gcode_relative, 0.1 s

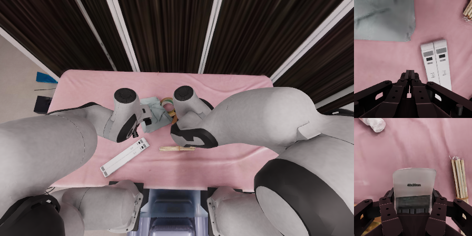R 362 -48 80, -2 -12 -99, -99 12 1, 51. L 309 230 106, -8 15 -99, -91 -42 1, 1. Camera 93 6 871, 36 1 -93, 5 -100 1

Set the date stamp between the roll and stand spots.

T1 G91 G1 X-16.8 Y2.8 Z0.3 A0.1 B0.0 C2.5 S11.3
T2 G91 G1 X0.0 Y0.0 Z0.0 A0.0 B0.0 C0.0 S0.4
